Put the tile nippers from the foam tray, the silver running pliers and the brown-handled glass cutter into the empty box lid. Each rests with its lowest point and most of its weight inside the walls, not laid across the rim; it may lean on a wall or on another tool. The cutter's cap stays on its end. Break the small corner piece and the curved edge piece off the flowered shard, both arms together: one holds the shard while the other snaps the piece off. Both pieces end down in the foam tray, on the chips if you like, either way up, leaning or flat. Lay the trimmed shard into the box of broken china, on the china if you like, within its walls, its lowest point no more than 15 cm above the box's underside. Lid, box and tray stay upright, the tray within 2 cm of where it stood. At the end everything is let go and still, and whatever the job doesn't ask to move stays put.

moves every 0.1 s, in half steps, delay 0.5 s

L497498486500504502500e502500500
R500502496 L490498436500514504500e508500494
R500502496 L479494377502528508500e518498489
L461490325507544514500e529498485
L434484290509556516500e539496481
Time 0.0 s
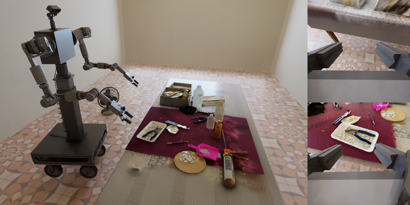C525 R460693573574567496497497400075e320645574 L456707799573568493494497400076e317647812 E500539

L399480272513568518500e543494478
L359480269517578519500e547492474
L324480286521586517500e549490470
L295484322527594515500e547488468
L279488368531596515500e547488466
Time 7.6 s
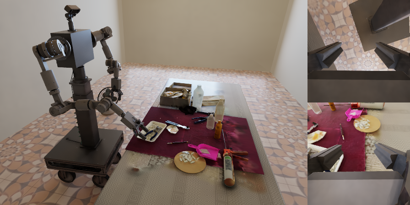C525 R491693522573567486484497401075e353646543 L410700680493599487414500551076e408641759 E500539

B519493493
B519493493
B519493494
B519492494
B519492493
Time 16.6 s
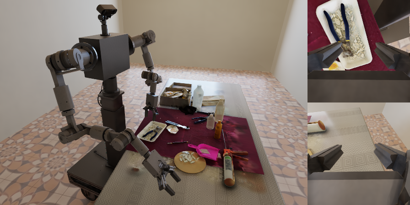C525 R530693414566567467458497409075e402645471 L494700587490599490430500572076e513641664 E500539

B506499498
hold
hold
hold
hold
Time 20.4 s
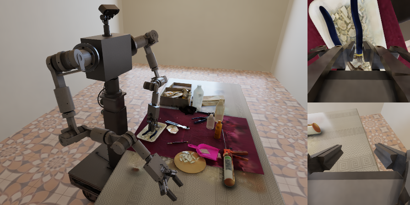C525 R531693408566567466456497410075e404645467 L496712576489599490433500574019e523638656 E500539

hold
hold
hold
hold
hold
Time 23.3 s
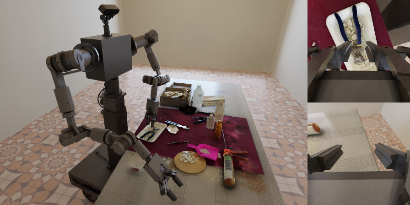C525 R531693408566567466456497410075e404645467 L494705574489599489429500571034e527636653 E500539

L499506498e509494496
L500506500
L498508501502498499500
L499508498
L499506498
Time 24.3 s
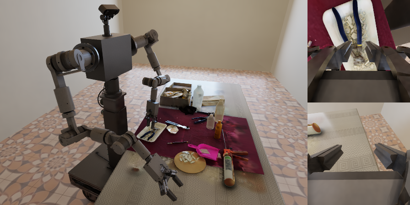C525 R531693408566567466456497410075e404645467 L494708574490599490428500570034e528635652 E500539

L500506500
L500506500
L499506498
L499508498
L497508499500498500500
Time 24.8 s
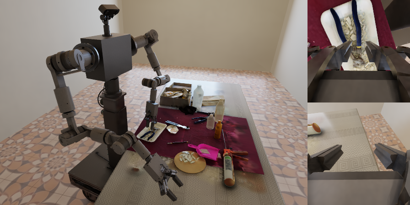C525 R531693408566567466456497410075e404645467 L492710573490599489429500570034e527635652 E500539

L497506499
L498506501
L500506500
L500508500
L497508499
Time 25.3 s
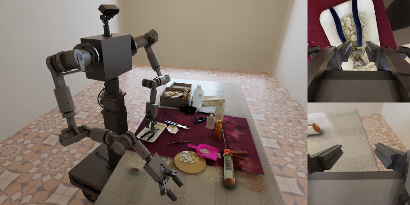C525 R531693408566567466456497410075e404645467 L493711573490599489428500570034e528635652 E500539

L497506499e508496498
L499506498e511494499
L499506498
L500506500
L500506500
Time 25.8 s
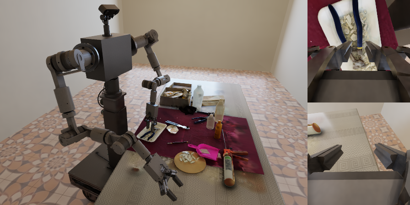C525 R531693408566567466456497410075e404645467 L493713573490599489427500569034e527635652 E500539

L499506498
L499506498
L497508499
L498508501
L500506500
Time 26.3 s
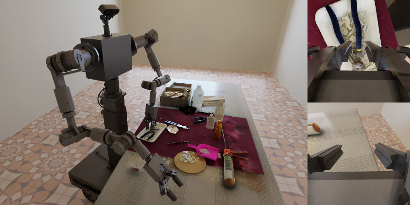C525 R531693408566567466456497410075e404645467 L492715573490599489428500569034e528635652 E500539

L499506498
L499504498
L500504500
L498506501
L497508499
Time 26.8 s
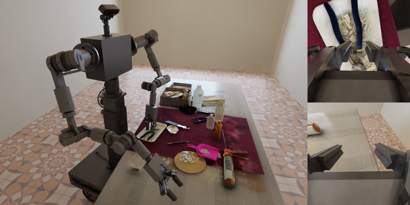C525 R531693408566567466456497410075e404645467 L492716573490599489427500569034e528635652 E500539

L499508498e508496498
L499506498e511494499
L499506498
L500504500
L500504500
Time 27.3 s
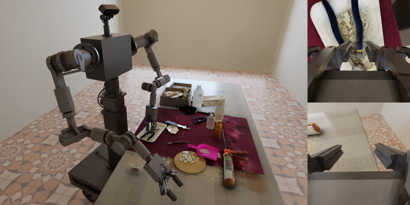C525 R531693408566567466456497410075e404645467 L492718573490599489427500568034e527635652 E500539

hold
L500504500
L500504500
L500504500
L500504500
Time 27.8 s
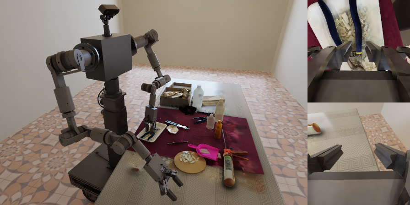C525 R531693408566567466456497410075e404645467 L491719572490599489428500569034e528635651 E500539

L500500500
L500500500
hold
hold
L493492495504500496500
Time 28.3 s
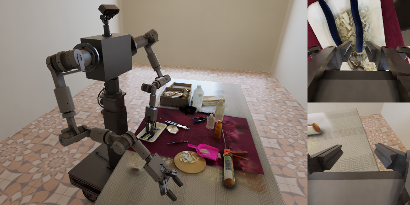C525 R531693408566567466456497410075e404645467 L492720572490599489427500569034e528635651 E500539

L486486489509500491500
L487490488507502492500
L493496490504502496500
L495500494504500496500
L493500495
L493500495503500496500e505486475
L496500497504500496500e508484471
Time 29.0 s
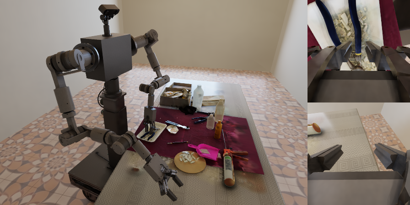C525 R531693408566567466456497410075e404645467 L490719571493600493428500569034e526634647 E500539

L498502496
L498506496
L499506498
L500504500
L498504501
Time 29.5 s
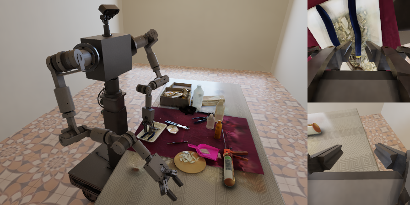C525 R531693408566567466456497410075e404645467 L489719570498600497428501569034e524632640 E500539

L500506500e513490491
L500506500e515488490
hold
hold
hold
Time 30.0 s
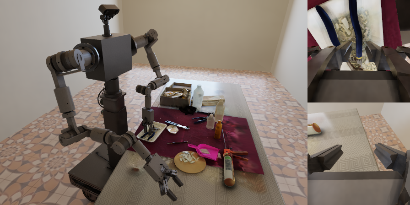C525 R531693408566567466456497410075e404645467 L489720570498600497428501569034e524631639 E500539

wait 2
L500502500500500500467
L500502500500500500467
L500500500500500500477
L494500505503500501481
L496496502501500502481
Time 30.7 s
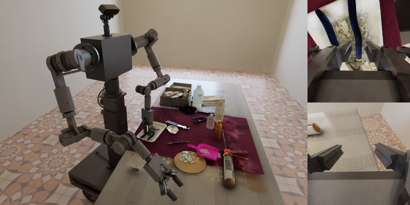C525 R531693408566567466456497410075e404645467 L488720569498600497428501570034e526630637 E500539

L499498503500500500481
L501488502
L500474500
L497464499
L499460498
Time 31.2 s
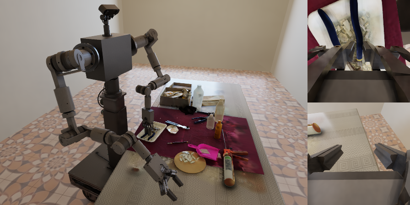C525 R531693408566567466456497410075e404645467 L489720568499600497428501569020e526630637 E500539

L502476499e515488490
L502494499e513490494
hold
hold
hold
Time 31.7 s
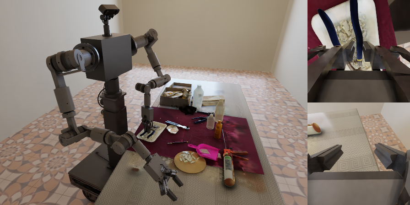C525 R531693408566567466456497410075e404645467 L488714570499600498428501570020e527629636 E500539

hold
L498472501
L498444501
L501440497
L501446497
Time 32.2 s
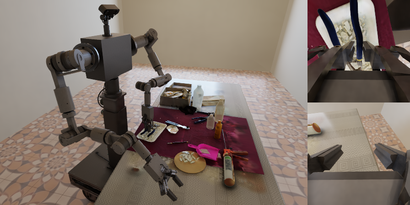C525 R531693408566567466456497410075e404645467 L489713570499600498428501570020e529627635 E500539

L502470499
L500492500e510490493
Le507494496
hold
hold
hold
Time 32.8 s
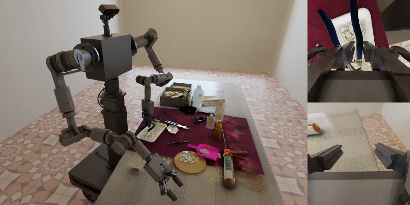C525 R531693408566567466456497410075e404645467 L489701570499600498428501569020e531625633 E500539

hold
L504500503501498502490e504500503
L513502518504494504490e508506516
L529504537508488507490e516512537
L544506556511482513490e524518557
L555508575513478516490e529520577
L567508594515474517490e530522592
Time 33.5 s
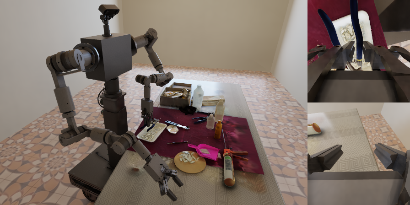C525 R531693408566567466456497410075e404645467 L488701570498600498428500569020e532625635 E500539

L575504610518470518490e529520608
L581500627516468519490e528516623
L587492642516466519490e527508639
L592484657515464517490e522498646
L595474667513464513490e514488654
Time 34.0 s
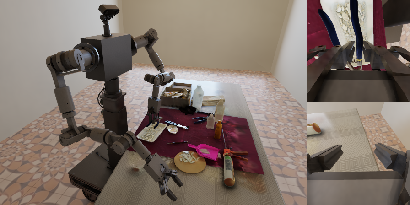C525 R531693408566567466456497410075e404645467 L499701583488599505419487557020e537627647 E500539

L593464677514466511490e508476655
L591450681513468507490e505462652
L587436682511470504490e499450650
L580424681509474500490e493438642
L573412676509478496490e489428633
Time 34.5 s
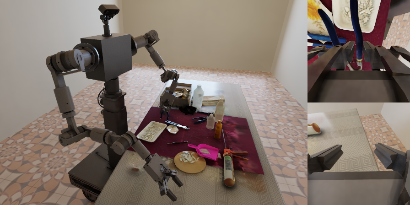C525 R531693408566567466456497410075e404645467 L522699619469594512410467527020e544629681 E500539

L563404665510482493490e489420620
L556398651509486491490e488418605
L547396633508490489490e485418590
L538400615507492487490e487420576
L530406599507496487490e487424563
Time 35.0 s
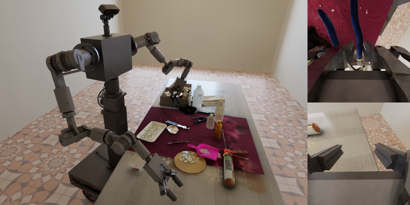C525 R531693408566567466456497410075e404645467 L545682666462592511407462499020e544617719 E500539

L522416580506498490490e490434547
L517432561505500493490e495446534
L512450541505500493490e497460521
L507470523e499476512
L502488508e500490504
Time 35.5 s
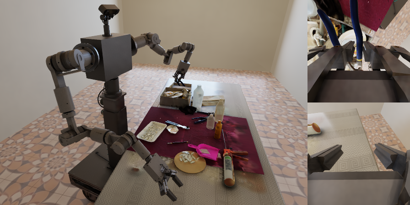C525 R531693408566567466456497410075e404645467 L558654703471595514405473486020e541596744 E500539

hold
hold
hold
hold
L504504500e500502500
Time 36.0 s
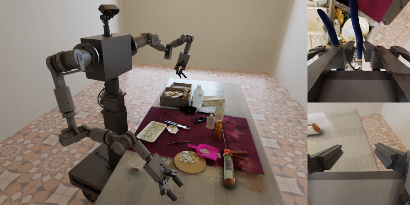C525 R531693408566567466456497410075e404645467 L561642713475595517404478486020e539586751 E500539

L517514494493494499490e496504502
L537526488487488497490e490508503
L555538490484482495490e488512504
L572548497480478492490e482516504
L587558512479474490490e479520506
L598570534482470487490e474522506
L601580563485468483490e470522508
L596588597491470482490e468522507
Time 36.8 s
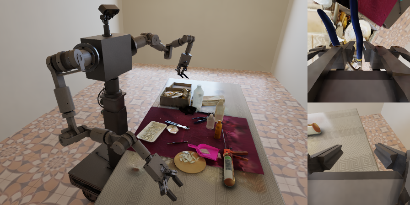C525 R531693408566567466456497410075e404645467 L567646712476597510404478482020e538587751 E500539

L581594630497470481490e468522507
L557598655504472482490e463522507
L530602675511474486490e465520506
L501600683514476488490e465518506
L473592682516480492490e465516506
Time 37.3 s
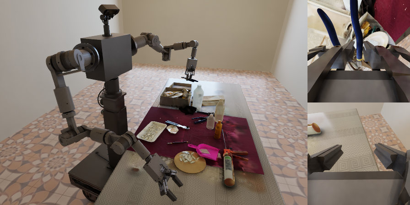C525 R531693408566567466456497410075e404646467 L591664721489599489409485462020e532592753 E500539

L451582670518486495490e470514506
L441570649517490498490e473510505
L438554621514492502490e479508504
L447538590510494502490e486506503
L469522549507496501490e489504501
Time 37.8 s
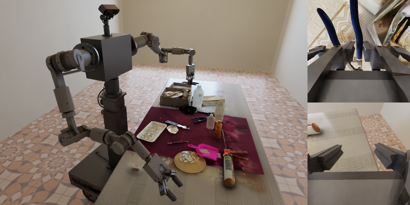C525 R530693408566567466456497410075e404646467 L601690764505600495418501442020e524597754 E500539

L488508517e496502500
L497502504
hold
hold
hold
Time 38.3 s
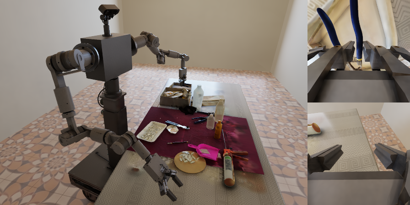C525 R531693408566567466456497410075e404646467 L585706797505600508423509436020e517600755 E500539

L502512499
L502524499
L504528498
L504522498
L504522498
L502526499
L502528499
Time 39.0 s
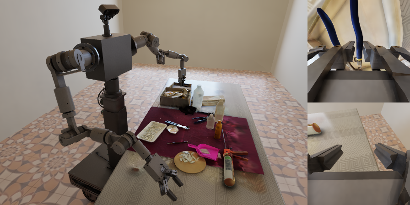C525 R531693408566567466457497410075e404646467 L585708798505599509424509436020e517601755 E500539

L502520499
L504518498
L502520499
L504520498
L502520499
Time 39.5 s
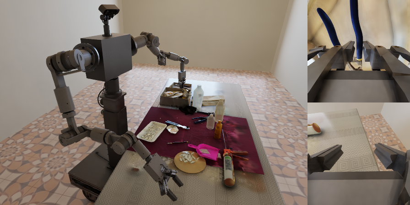C525 R531693408566567466456497410075e404646467 L585714797505599509424509436020e520603752 E500539

L502512499500502500516
L502502499500500500516
L502500499500500500515
L502500499500500500506
hold
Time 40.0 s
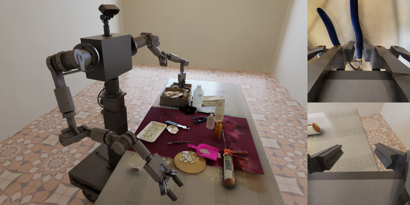C525 R531693408566567466456497410075e404646467 L586720797505599509424509436020e523605750 E500539

hold
hold
L499474498
L498450496
L498428487498506501500
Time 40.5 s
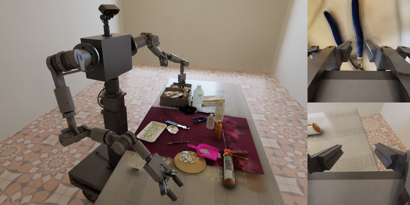C525 R531693408566567466456497410075e404646467 L586721797505600509423509436034e524605750 E500539

L501414475497510504500
L511422445496520506507
L520436419496530509507
L522440411496532509505
L526438409495532507500
L526438409493532508500
L526438409494532510500
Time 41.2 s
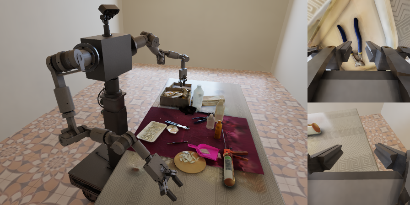C525 R531693408566567466456497410075e404645467 L587705792504600507419507441035e518601755 E500539

L528438408494532510500
L528438408493532508500
L530436407495532507500
L530436409495534507500
L530436407493534508500
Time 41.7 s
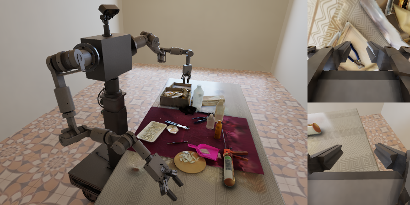C525 R531693408566567466457497410075e404645467 L593686767496600501405497469039e523595755 E500539

L530436407493532508500
L530436407493532508500
L530436407493532508500
L531436406495532507500
L530434404495532507500
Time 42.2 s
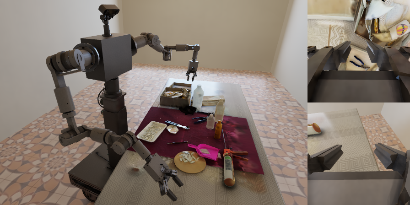C525 R531693408566567466457497410075e404645467 L600670743488599498401488500039e538589750 E500539

L531434404493532508500
L531434404492532506500
L530434403492532506500
L530436403493532508500
L531436404493530508500
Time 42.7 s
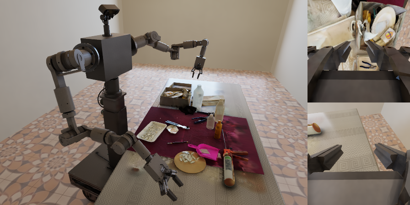C525 R531693408566567466457497410075e404645467 L607654718479598498407480531039e556584736 E500539

L530434403493530508500
L522448424494524505500
L516460443497518504500
L509480473499508503500
L504494491
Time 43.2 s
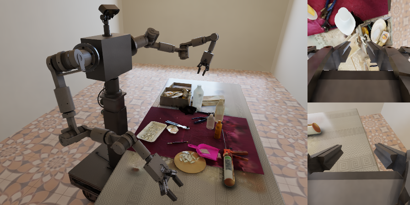C525 R531693408566567466456497410075e404645467 L615637695471596500422476558039e572578714 E500539

hold
hold
hold
hold
L502504490500502500500e500502496
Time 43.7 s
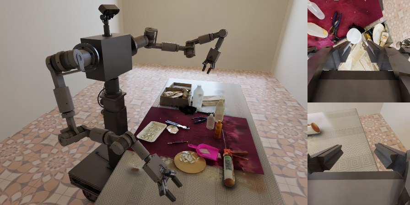C525 R530693407565567465456497410075e403645467 L619629681467594501432475569039e580571697 E500539

L505522462502506499500e503506479
L508544422501512497500e505514457
L508566382498518496500e505520435
L500586348498522496500e504522413
L486600319500524496500e500526393
L465612299498526496500e491528379
L441620282496530496500e480530369
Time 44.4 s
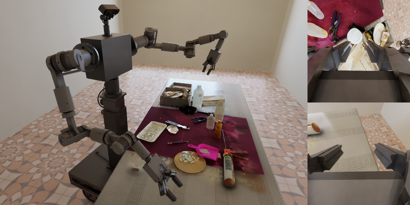C525 R531693408566567466456497410075e404645467 L619632677468595503434475571039e580572693 E500539

L418624277495530494500e468532364
L392626279493528495500e456532361
L372622289491528496500e443530363
L357612303491526496500e431528371
L351602322488524495500e426526383
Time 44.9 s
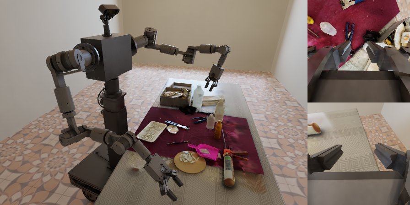C525 R531693408566567466457497410075e404645467 L616657632473596508449479584039e579578669 E500539

L350590342488522495500e423524400
L358576368488520495500e422520411
L369560391489516496500e428514428
L393546415490512498500e438510444
L420532439492510497500e454508462
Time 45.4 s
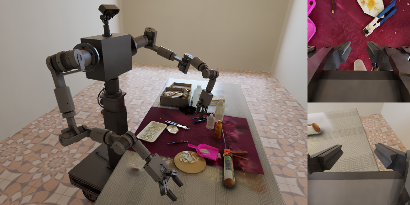C525 R531693408566567466456497410075e404645467 L581692572481598505473489596039e563587632 E500539

L453518468496506497500e474504479
L483506488e489502492
L496500497
hold
hold
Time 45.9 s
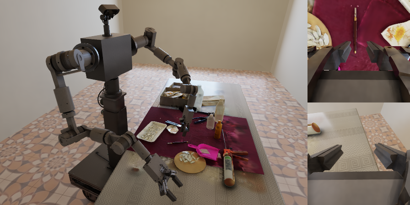C525 R531693408566567466456497410075e404645467 L553706547484599499486498599039e548590614 E500539

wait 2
L500512500500500500488
L501524502500500500488
L499530503500500500492
L496524502
L494524501
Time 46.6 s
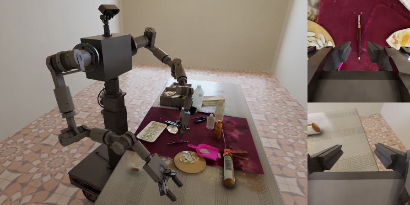C525 R531693408566567466456497410075e404645467 L548708544485599499488500599039e543592611 E500539

L496526500
L491530500
L491530500
L493522499
L497518499
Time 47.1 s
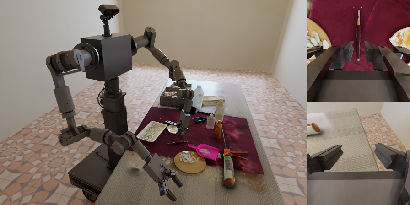C525 R531693408566567466456497410075e404646467 L549714544486599499487500599026e538595609 E500539

L497516499
L497514499
L497514499
L497506499
R500496500
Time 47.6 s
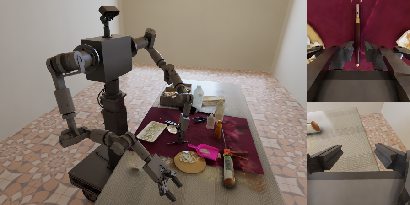C525 R530694408565568466456497410075e404648467 L548720545486599498486500599026e531601606 E500539

L500502500501500502474
L500502500501500502474
L500502500500500500484
L500502500500500500492
L500502500500500500492
